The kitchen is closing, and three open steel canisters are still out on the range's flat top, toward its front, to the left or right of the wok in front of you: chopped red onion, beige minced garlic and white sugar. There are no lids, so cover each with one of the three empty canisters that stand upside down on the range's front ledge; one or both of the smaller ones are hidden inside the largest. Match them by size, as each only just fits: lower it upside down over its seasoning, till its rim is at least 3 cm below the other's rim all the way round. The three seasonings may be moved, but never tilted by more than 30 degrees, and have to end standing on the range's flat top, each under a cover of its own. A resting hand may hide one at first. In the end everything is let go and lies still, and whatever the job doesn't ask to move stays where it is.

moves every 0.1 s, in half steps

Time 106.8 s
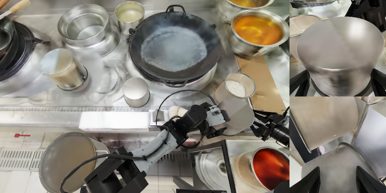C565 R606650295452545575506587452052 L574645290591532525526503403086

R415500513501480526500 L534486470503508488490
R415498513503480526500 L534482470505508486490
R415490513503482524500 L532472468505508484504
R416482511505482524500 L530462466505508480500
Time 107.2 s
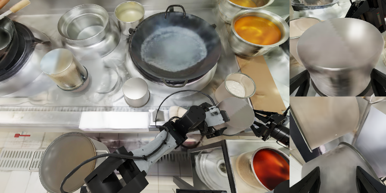C565 R606649295451544575506588452052 L574644290592529526526504403086

R418474508505482522500 L528456462505510478490
R420466508505482520500 L526452459505510476490
R420458506507482520500 L524450457505510474504
R418452504507482518500 L520448455504510472500
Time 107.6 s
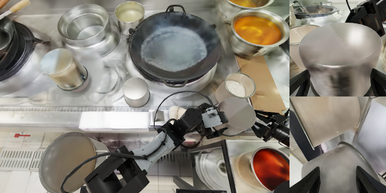C565 R606647294450544575503587451052 L573641289595520525525505403085

R418446502509484518500 L517448451502510472500
R420440504509484516500 L515450451503508474500
R420436504509484516500 L513452449501508478500
R420432504507484518500 L513456449497508480500
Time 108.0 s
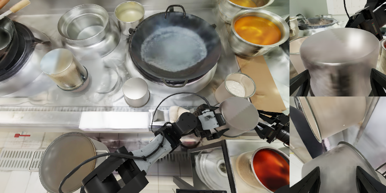C565 R604641292450544575504587451052 L572636287596508525525505403084

R422424502507484518500 L515458451495508482500
R426418504507486518500 L517460451495508486500
R426412506509488516500 L522454455493508490500
R426408510509488516500 L524450459494508492500
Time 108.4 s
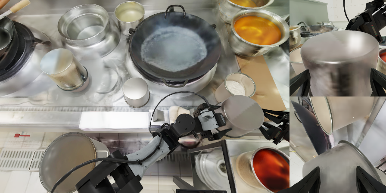C565 R603633290450544574505587451052 L570628286597502525525505403084

R429404512507488516500 L524446463494508496500
R431400514509488518500 L528444464494508498500
R437410527509486518500 L533442476496508498500
R442418541509486516500 L535436482498510496500
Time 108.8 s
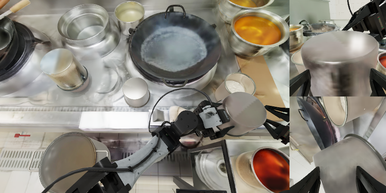C565 R601623290449544574504587451052 L570623287596506528527502404083

R458436566511486513500 L552452497500512496500
R471452586509486518500 L565474510500514500500
R472472578505488526500 L566492502500516500500
R477482583506488530500 L572526504498518506500
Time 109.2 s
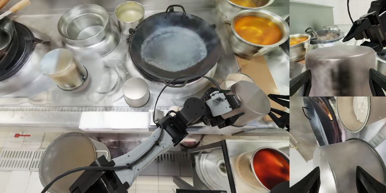C565 R602618298447545572510588453052 L574611295595501530530504405080

R487474591512490527500 L577554508497520512500
R489464587517490523500 L571566508495518514500
R493462589523490525500 L573566510501518516500
R501466592527490521500 L573558518507516516500
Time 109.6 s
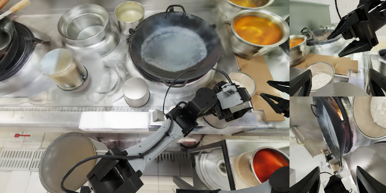C565 R602614308442537573506591459052 L581612299596504526526506404080

R516494571517494517500 L553554525507508514500
R522512571513496517500 L548562541509504516500
R526512579517494513500 L553564553511500515500
R520524575513492513500 L553570555511498513500
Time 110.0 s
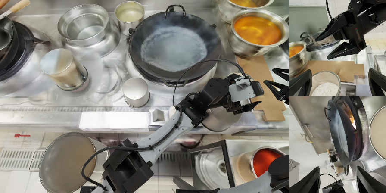C565 R608610321440524577506597475052 L591610305597503523522516404080

R511544561505492516500 L541584552507494514500
R504568540499494514500 L528608531499494518500
R499582522495496512500 L521626515495494520500
R491588519489496513500 L515620515491494519500
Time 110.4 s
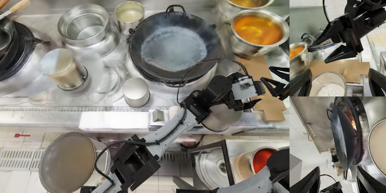C565 R610617325438519576504598479052 L594614308597505524522522405080

R487588521485496513500 L511614519489494519500
R488568529486496509500 L508606528489496517500
R488562535486496507500 L506594532489496515500
R488558537486496507500 L506586534489496513500
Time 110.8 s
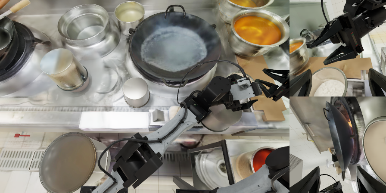C565 R609621327437519575502597477052 L595618310597508524522521405080

R490554537486498505500 L502580536487496513500
R494556530486498501500 L504584530483496513500
R493558524482498499500 L505590524481496513500
R495568520480498499500 L509598516477496513500
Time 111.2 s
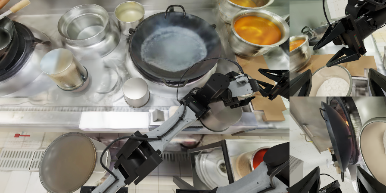C565 R608624329436521574501596473052 L594619313596510526523520405080

R497576520480498495500 L513602511475496515500
R497580520482498493500 L515606509475496515500
R497582518482498493500 L516604505475496515500
R497594516482498495500 L516610505475494517500
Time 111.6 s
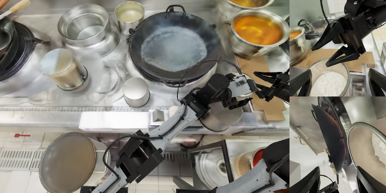C565 R608631330436527572502594466052 L595625313596516525523514404080

R495606514480496497500 L516614505475494517500
R511608511484500493500 L505618518477490519500
R521602511485502489500 L497620524479488521500
R527600511485504489500 L493614524481488519500
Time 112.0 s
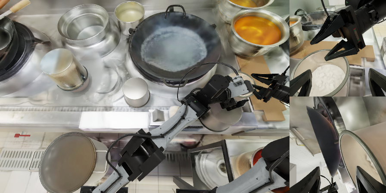C565 R609635331437529572506594467052 L595631314594522525524510403080

R532598504483506491500 L491606525483488517500
R534596504481508491500 L486610529483488519500
R538594502481510491500 L482614531483488519500
R540594500479510491500 L480616533483488519500
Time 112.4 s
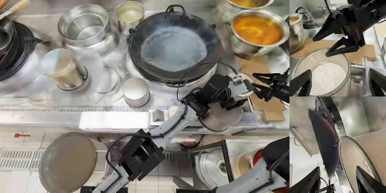C565 R611636332439530573510595470052 L594631315594523527525509404080

R538592498478510495505 L478618533483488521500
R538592498478510495505 L478622533483488521500
R542592498478512493500 L476624531483488521500
R544594496478512493500 L476626533483488523500
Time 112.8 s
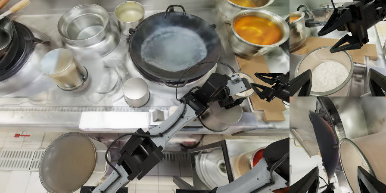C565 R613635331440530574511595471055 L593632316593524528527507404080

R538594498478512495500 L478626531485488523500
R534594498478510495500 L480624529485490521500
R532594496476510497500 L481622527487490521500
R528594496476510497500 L481624525487490521500
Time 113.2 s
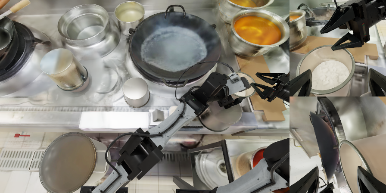C565 R614635332441530575513595472055 L593632317593524528527506404080

R528594496476510497500 L481624525487490521500
R528594496474510497500 L481624525487490521500
R526594497474510499500 L483622523487490521500
R524592497474510497500 L485618521487492521500
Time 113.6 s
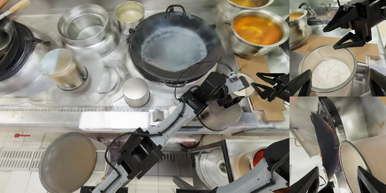C565 R615635331441529575512596473055 L592632318593524529528505404080

R524592497474510497500 L487616517489494521500
R524592497472510496500 L489610515493494520500
R524592497472510496500 L489610515493494520500
R524592497472510496500 L489610515493494520500
R524592497474510495500 L489610515493494520500
R524592497472510496500 L489610515493496520500
R524592497472510496500 L489610515495496520500
R524592497474510495500 L489610515495496520500
R524592497472510496500 L489610515495496520500
R524592497472510496500 L489610515495496520500
R524592497472510496500 L489610515495496520500
R500500500500500500500 L500500500500500500500
hold
R502504500 L500506500
R502506500 L500506500
R502494498 L496496500
R500482496 L494484498
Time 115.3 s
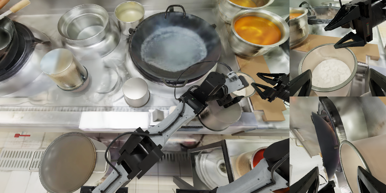C565 R615635331441528575511596472056 L592632318592525529529503404080

R493466482494502498500 L475472485496500506514
R486450471494504494500 L454458470496502508500
R482446463495504490500 L439454449496504508495
R478440455495504488500 L438448431500508506489
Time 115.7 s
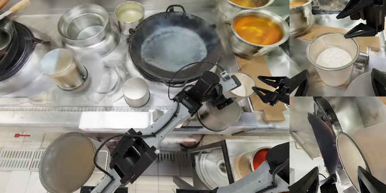C565 R614635326442533574507593464056 L583634317589534531533500406085

R475436453499502488500 L440442423502510504494
R476438469503498488500 L463440440504510500500
R478446471505498490500 L463438440504510496500
R476454469505498490500 L456438432504510494500
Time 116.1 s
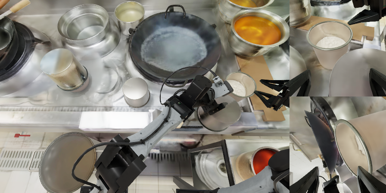C565 R613632321443537574507591460056 L575635312587539530533500406082

R476454461503500490500 L444438421504510496500
R478448471507500490500 L464436436506512494500
R476456471507500490500 L464442436504512492500
R472470467506498492500 L458450430502510492500
